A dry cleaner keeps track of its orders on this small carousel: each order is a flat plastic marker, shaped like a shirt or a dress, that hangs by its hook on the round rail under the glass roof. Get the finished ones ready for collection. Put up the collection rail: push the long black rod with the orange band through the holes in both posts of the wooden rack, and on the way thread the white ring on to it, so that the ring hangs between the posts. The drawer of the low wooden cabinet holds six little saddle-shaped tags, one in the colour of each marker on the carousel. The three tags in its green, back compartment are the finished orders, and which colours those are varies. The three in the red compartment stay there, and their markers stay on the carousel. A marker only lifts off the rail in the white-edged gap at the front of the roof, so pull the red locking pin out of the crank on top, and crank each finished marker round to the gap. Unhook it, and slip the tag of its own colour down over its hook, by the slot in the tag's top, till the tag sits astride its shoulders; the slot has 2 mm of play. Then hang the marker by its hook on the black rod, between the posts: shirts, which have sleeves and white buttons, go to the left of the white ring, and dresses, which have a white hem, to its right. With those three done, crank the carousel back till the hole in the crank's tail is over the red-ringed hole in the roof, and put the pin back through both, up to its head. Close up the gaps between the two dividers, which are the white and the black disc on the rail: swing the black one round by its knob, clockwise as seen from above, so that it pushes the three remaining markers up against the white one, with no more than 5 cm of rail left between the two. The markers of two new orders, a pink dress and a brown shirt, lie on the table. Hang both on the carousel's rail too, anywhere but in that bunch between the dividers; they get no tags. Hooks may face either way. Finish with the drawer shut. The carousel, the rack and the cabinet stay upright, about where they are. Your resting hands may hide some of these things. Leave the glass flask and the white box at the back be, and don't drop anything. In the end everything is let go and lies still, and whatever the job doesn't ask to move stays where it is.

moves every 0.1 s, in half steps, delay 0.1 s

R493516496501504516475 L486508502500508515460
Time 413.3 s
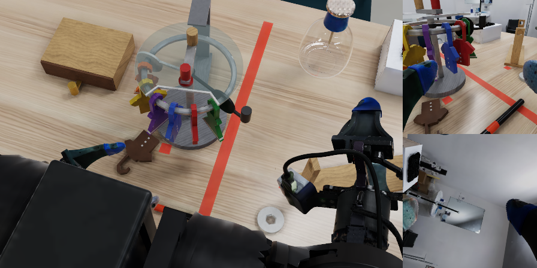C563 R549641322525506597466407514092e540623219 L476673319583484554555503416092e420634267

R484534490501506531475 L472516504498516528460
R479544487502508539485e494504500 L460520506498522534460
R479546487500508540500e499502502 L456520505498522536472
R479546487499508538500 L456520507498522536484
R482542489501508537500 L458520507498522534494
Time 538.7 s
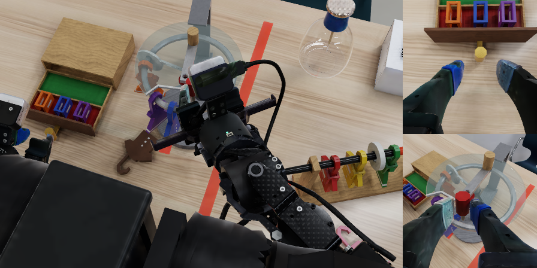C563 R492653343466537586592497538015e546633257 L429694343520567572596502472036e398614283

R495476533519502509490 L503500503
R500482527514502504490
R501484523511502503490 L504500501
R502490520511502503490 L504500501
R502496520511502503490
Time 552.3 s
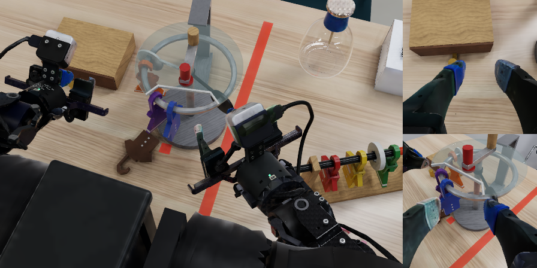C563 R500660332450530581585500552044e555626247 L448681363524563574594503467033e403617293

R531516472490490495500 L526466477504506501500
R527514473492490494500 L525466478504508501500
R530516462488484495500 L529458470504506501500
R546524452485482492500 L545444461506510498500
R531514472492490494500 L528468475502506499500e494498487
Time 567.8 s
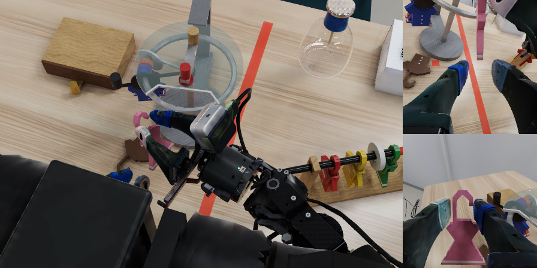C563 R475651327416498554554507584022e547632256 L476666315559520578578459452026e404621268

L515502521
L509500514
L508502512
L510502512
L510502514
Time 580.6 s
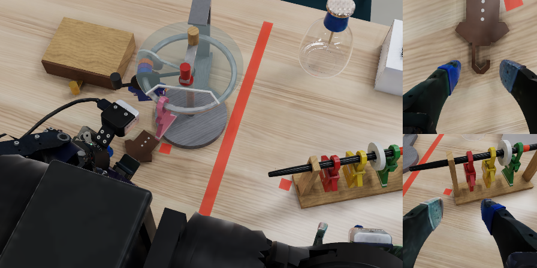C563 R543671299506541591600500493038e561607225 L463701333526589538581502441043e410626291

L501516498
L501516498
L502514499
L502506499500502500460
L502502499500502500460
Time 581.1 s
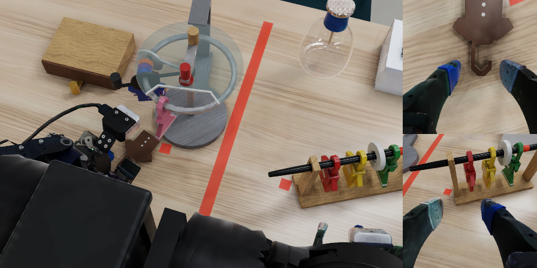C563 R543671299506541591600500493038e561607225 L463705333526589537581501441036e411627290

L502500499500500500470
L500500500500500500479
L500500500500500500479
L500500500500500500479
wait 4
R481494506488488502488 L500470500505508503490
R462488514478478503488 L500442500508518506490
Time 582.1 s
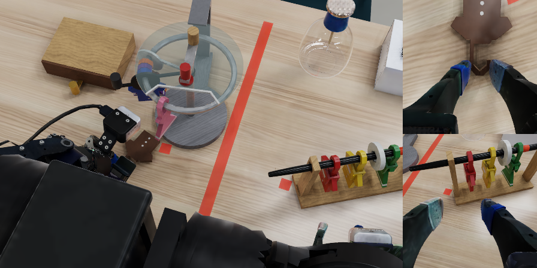C563 R543672299505543590600500494036e561606226 L463704332526589537580501440021e411627290

R454478520476472503493 L499450502514528506490
R453476525478472503500 L492478507517532509490
R453478523476472503500 L492494502516534512490
R451476523476472503500 L497496503518534511490
R451476523478470503500 L497494505518534511490
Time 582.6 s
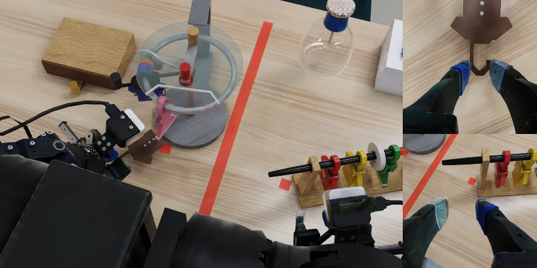C563 R532669302485563576599504516027e567600231 L463698332529587539562514423021e407622292

R453474525478470503500 L499496502518534511490
R458474526477472501500 L499494504518534511490
R456472528480474502500 L501496502517536509490
R452472529480474504500 L497494505517534509490
R452472529478474505500 L495496506518534511490
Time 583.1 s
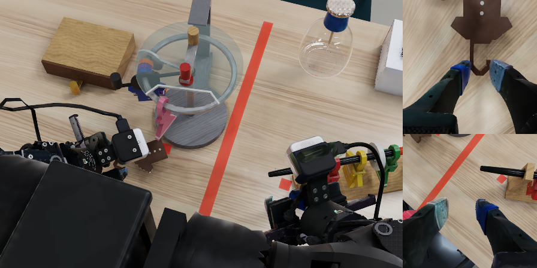C563 R520665305467579552592513538027e567605237 L463697331534584542534531411021e406620294

R452472529478474505500 L497496505518534511490
R454476529478472503500 L497496503516534512490
R456478526478472503500 L497496503516534512490
R456476526478474503500 L495496506518534511490
R457478524478474503500 L497494505517534509490e495498491
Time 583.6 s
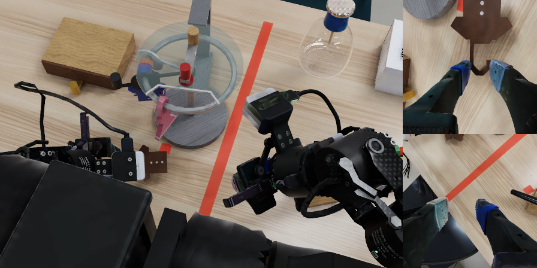C563 R509660310456586525580526554027e562619252 L463697331539581543503545411021e405618295

R455480524476472503500 L499492504517534509490e495498489
R458494521480476502500 L499492502517530509490
R462508518486482502500e483494566 L499494496516532512490
R479510506492490500500e501484537 L506488498517534509490
R496502507 L509482501519534509490
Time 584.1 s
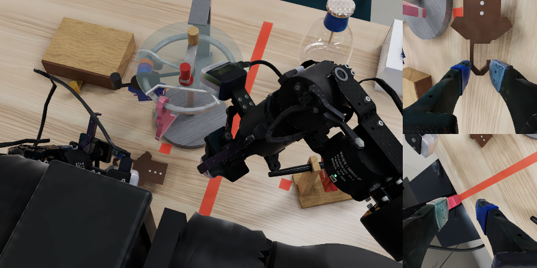C563 R499659313451587499568539562027e556622270 L463695331545579543473557422021e403617295

R500498506 L513476502521534506490
L515474500521534506490e491494492
Re511484507 L517470501521534506490e491494490
Re513482509 L520468498520532504490
R507500502 L525464492520532502490
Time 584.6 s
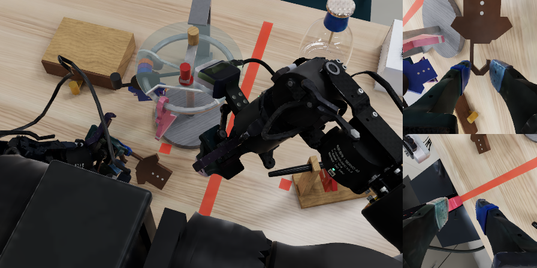C563 R497658313451587499567539563027e557620272 L467690331552574542449567446021e402615295

L528456496521532502490
L531450499523534501490
L533448498523534501490
L535446500523534501490
L537444499523534499490e496490499
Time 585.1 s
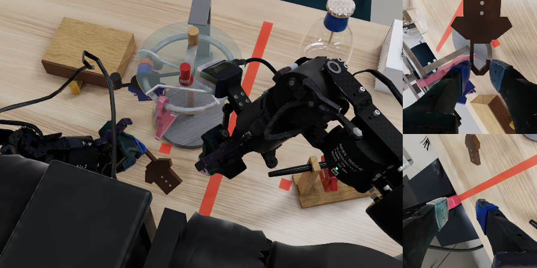C563 R498658314451587499567538563027e558619272 L474680328562569538436572475021e401611296

Re508488506 L537444499523532499490e496492499
Re508488506 L535446500523530499490
L532452494521530500490
L528454502520526498490
L521464502515522500490
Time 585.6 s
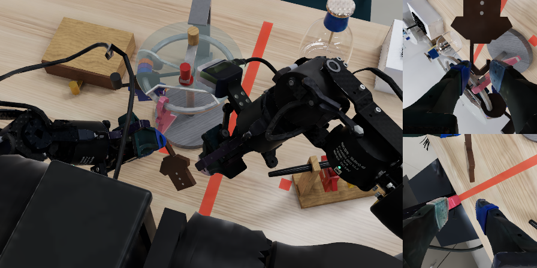C563 R498658314451587499567538563027e559618273 L483668327572562531433574506021e400609297

L513478502509512501490
L511480503508510500490
L512480498508510500490
L513480500508510500490
L512482498508510500490
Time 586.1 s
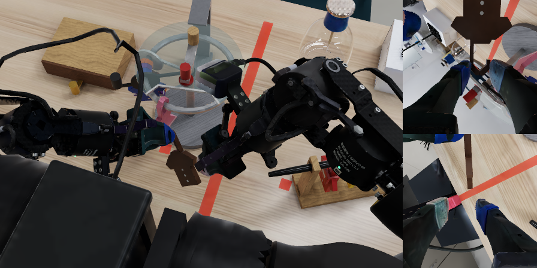C563 R498658314451587499567538563027e559618273 L486663327575561527434573519021e400608299

L511484501508510500490
L510484499506510500490
L511482501506508500490
L508486500504504499490
L504492501
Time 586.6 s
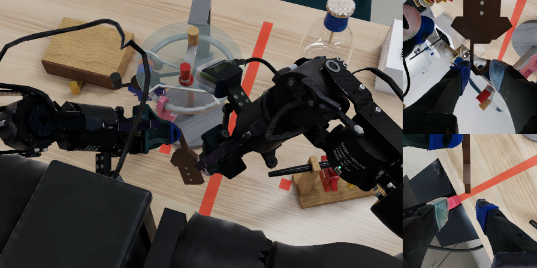C563 R498658314451587499567538563027e559617273 L488661326576560525435571527021e400608300

L502494501
L501496502
L501496502
L501496502
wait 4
R496514499
R492530500501498498500
R494524500
R486522494
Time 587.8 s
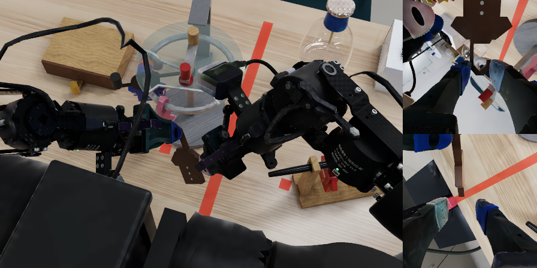C563 R498661315453588500568537563027e559618273 L488660326576560525435571528021e400608300

R484520496
R484524495
R488514495
R488512495
R487514498
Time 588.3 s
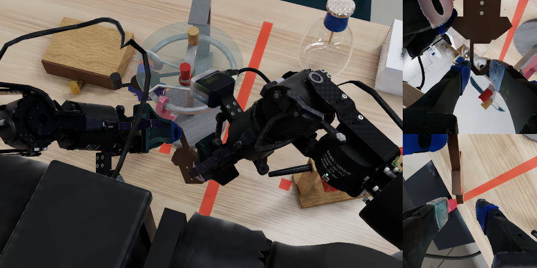C563 R497665314453588500568537563027e557620273 L488660326576560525435571528021e400608300

R486516496
R488516495
R486516496
R488512495
R492506494501498502473
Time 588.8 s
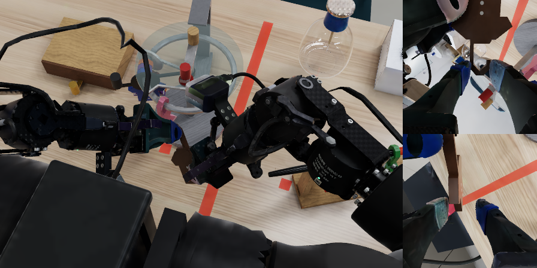C563 R495668315453588500568537563027e556621273 L488660326576560525435571528021e400608300

R494502495501498502473
R497502497500498500486
R499504498499500498493
R500504500499500498493
R500504500499500498493
hold
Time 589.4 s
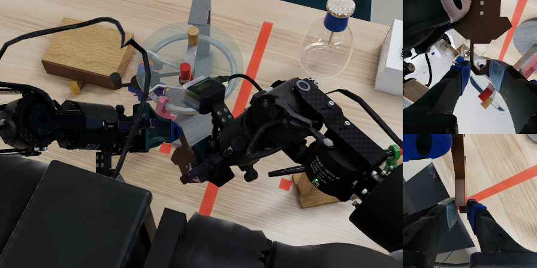C563 R494668314451587500567537564008e555621273 L488660326576560525435571528021e400607300

hold
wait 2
L502500499500502500517
L502500499500502500517
L500500500502500499514
R493494496 L497502503
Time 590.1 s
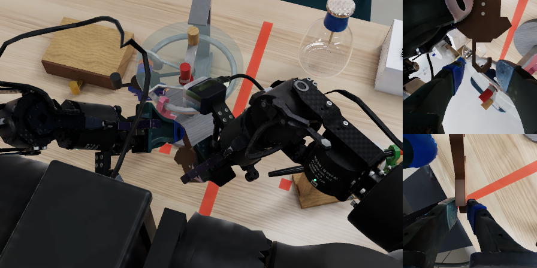C563 R495669315454589501569535563008e555621273 L488660326576560524435571528036e400607300

R495496497
R498498499
hold
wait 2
L477488486498498499500
L455474470494496495500
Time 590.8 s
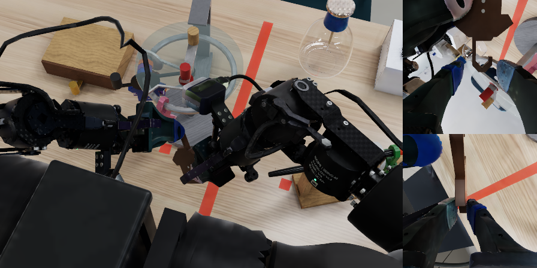C563 R494669314453588500568537563008e555621273 L488659326577559525436571529036e400606299

L441476466494494500500
R500504506513510500493 L448496480486486496500
R500508513525522499493 L460506493479478486500
R504512511529528498493 L468516499474474483500
R502512512529528499493 L470522503473474485500
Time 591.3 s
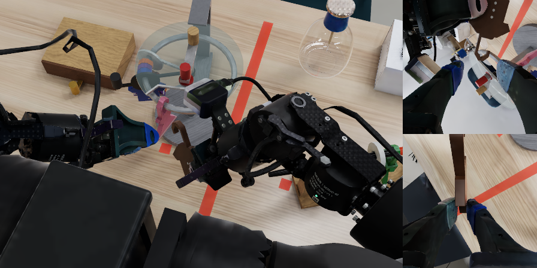C563 R494670316453587514574529560008e556622270 L480654321581552527443581515036e395596295

R499514511529528499493 L474520504474474485500
R501514510529526499493 L476520505474474485500
R501512510527526500493 L476520503474474483500
R504512511529528498493 L476518503476474482500
R501512510529528498493e474528456 L476520503476474482500
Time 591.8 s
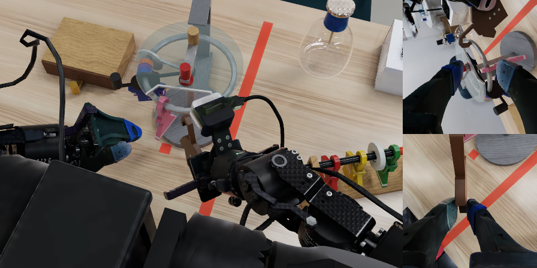C563 R494673320462579547588515546008e555626260 L475657322583545534457589486036e394596294

R499514509527526500493e466530452 L478518503474474483500
R498512513528528502493 L480518502473476481500
R505514515529530499493 L481516500475476480500
R502512514529530499493 L480520502475476480500
R499514511529528498493e438530454 L481518500473476481500e499516484
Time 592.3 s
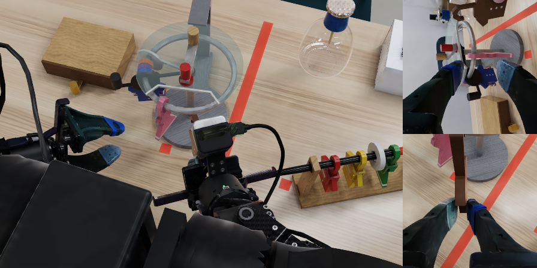C563 R495675324477564574597505526008e548632251 L470659324581538544479589460036e394597293

R498516521522522497493e432530462 L480518502473476481500e499516482
R499518532516520499493 L479518498473474481500
R504508526510512499493 L477522494473474481500
R504502511504504499493 L482516501475474480500
R508498506e480504481 L480516502475476480500
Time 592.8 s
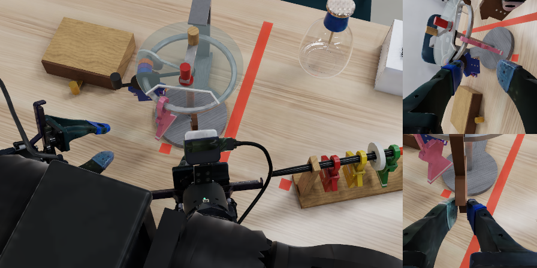C563 R494678328489552584599501512008e536637246 L466662325577535553506580440036e394600290

R508498506e475504478 L480514504475476480500
R504502501 L480516504475474480500
L480514504477474480500
L480512504477474480500e499514475
R503498503e478502484 L481512506477474480500e498512471
